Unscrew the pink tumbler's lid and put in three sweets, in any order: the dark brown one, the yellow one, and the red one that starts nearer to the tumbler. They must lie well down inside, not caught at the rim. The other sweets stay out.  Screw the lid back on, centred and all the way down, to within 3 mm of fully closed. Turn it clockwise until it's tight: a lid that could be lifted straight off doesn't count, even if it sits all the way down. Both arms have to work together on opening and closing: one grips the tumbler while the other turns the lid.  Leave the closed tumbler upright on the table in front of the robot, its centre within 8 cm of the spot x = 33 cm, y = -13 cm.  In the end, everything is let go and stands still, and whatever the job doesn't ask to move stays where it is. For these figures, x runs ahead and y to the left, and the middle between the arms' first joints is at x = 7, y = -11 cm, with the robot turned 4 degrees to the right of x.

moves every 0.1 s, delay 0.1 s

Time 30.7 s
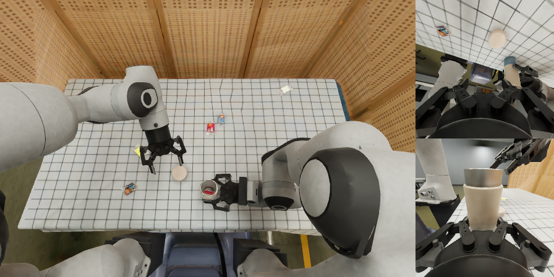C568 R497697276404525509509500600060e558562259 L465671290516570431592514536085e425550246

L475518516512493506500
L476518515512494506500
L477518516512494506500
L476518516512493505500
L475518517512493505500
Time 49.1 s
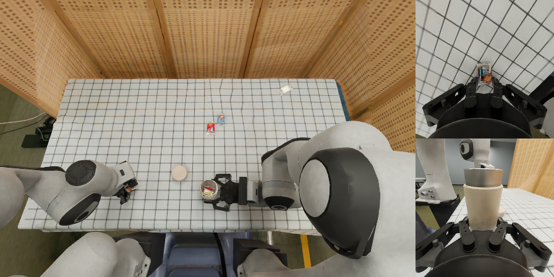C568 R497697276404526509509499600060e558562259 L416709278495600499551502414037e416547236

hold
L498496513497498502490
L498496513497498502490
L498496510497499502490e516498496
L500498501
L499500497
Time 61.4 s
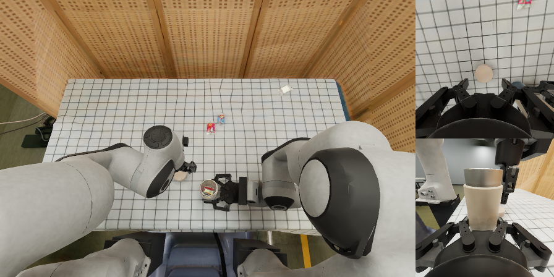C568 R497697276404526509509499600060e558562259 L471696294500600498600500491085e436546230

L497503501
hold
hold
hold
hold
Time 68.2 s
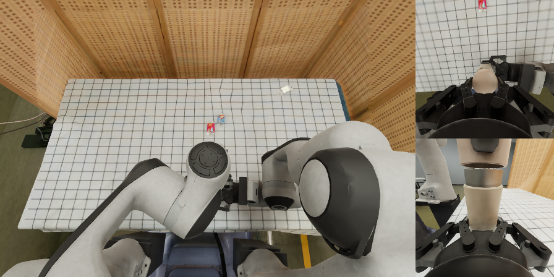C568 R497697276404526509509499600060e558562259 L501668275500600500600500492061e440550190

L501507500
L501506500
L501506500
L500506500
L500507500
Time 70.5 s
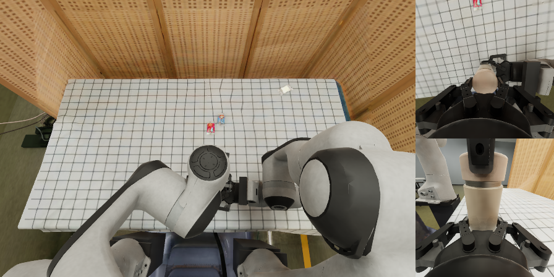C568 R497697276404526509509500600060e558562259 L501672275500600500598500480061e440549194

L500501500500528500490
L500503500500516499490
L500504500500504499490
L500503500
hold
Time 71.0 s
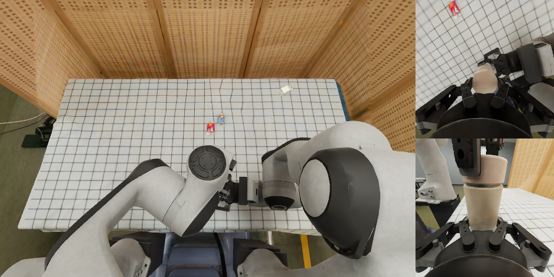C568 R497697276404526509509499600060e558562259 L501672275500600500588500452061e438547196

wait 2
L500502500
L500505500
L500504500
L500502500
L500502500
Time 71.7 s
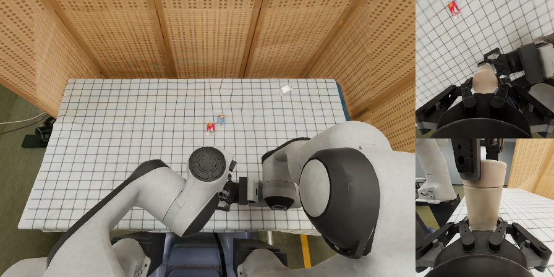C568 R497697276404526509509500600060e558562259 L501673275500600500588500452061e438547197

L500502500
L500502500
L500502500
L500502500
L500502500
hold
L500502500
L500502500
L500502500
L500502500
L500501500
L500499500
L500499500500511500490
L500499500500523500490
L500499500500527500490
L500500500500527500490
L500500500500527500490
L500499500499527500490
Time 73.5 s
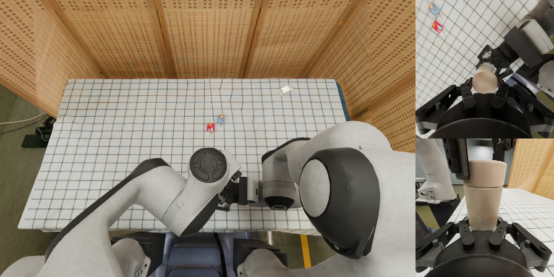C568 R497697276404526509509499600060e558562259 L501673275500600501560501420061e437547199

L500499500499527500490
L499499500500527500490
L499499500500527500490
L499500500500527499490
L500500501499527500490
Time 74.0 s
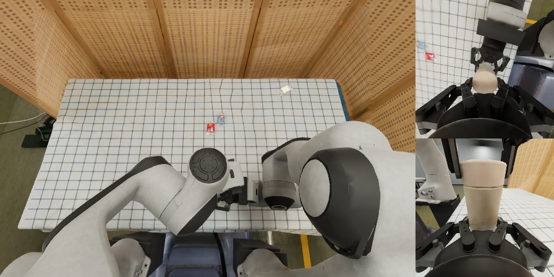C568 R497697276404526509509499600060e558562259 L501673275500600501513501401061e435546201

L499500501499527500490
L500499501500527500490
L500499500500527500490
L500499500500515500490
L500499500500504499490
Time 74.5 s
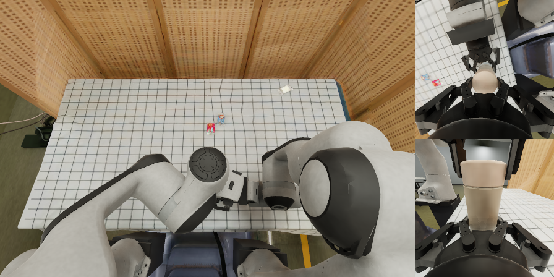C568 R497697276404526509509499600060e558562259 L501673275500600500466500406061e433545204

L500500501
hold
hold
hold
L500499500500510500490
L500499500500520500490
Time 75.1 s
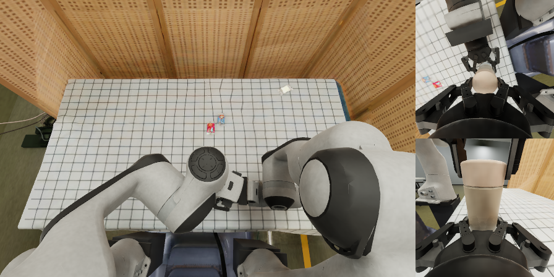C568 R497697276404526509509499600060e558562259 L501673275500600500462500407061e433545204

L500500500500514500490
L498500501500504501490
L497500501
L497500501
L497500501
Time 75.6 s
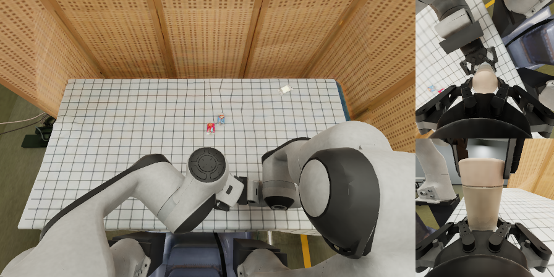C568 R497698276404526509509499600060e558562259 L502673275501600500449501414061e432545205

L497500501
L497500501
L498500501
L498500501
hold
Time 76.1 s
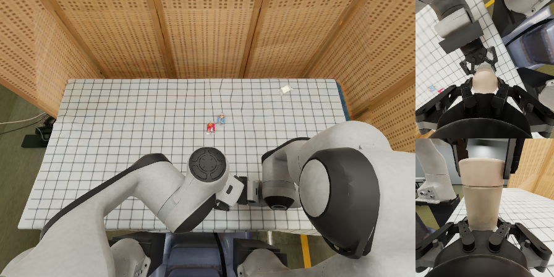C568 R497698276404526509509499600060e558562259 L502673275500600500449500414061e433545205

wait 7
R500500499500500500525 L499499500500501500525
R501500499500500500525 L499499500500501500525
R501500499500500500525 L499499500500501500525
R499497499500500501519 L501498499500499499517
R499496500500500501511 L502499497500499499508
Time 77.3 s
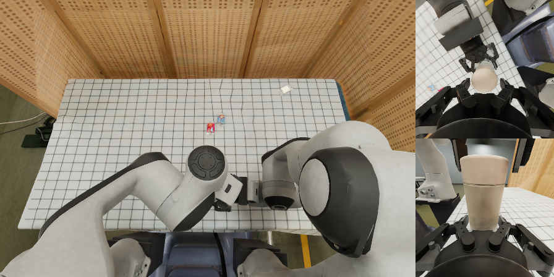C568 R497698276404527509509500600079e558562258 L501673276500600501449500414081e432545204

R500498500 L502499498
R512487499 L501486499
R523477498 L501473500
R532468498 L500462499
R530469496 L500464499
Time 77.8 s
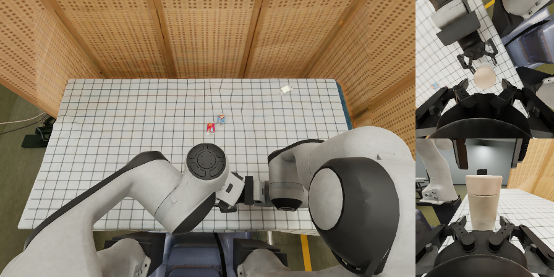C568 R503692276404526509509499600085e559558252 L501666275500600501449501414085e430546199

R528472495 L500467499
R528472496 L500466500
R518483498 L500479499
R505494499 L500493499
R496503499 L500504500
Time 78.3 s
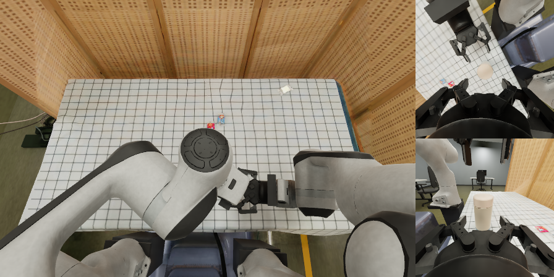C568 R516680275404526509509499600085e560549235 L501651275500600501449501414085e425548191

R498502501 L501502501
R501501502
hold
hold
hold
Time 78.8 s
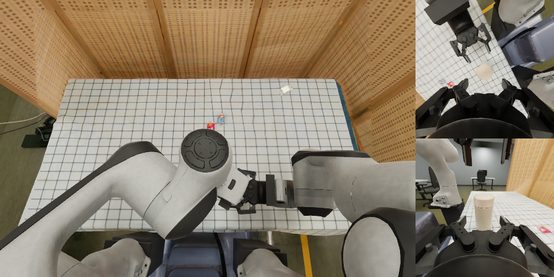C568 R515680274404526508509500600085e560550236 L501652275500600501449501414085e425548191

hold
hold
hold
hold
hold
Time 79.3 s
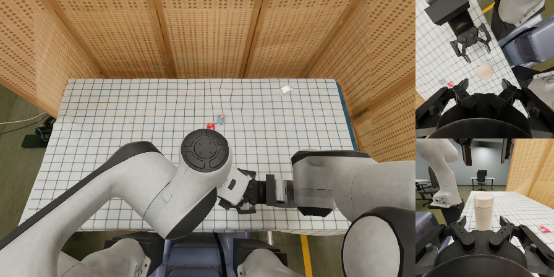C568 R515681275404526509509500600085e560550236 L501652275500600501449501414085e425548191

hold
hold
hold
hold
hold
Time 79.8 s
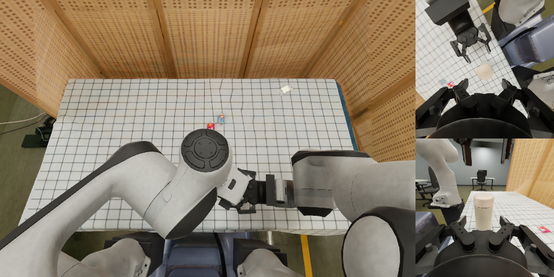C568 R515681275404526509509500600085e560550236 L501652275501600501449501414085e425548191

done
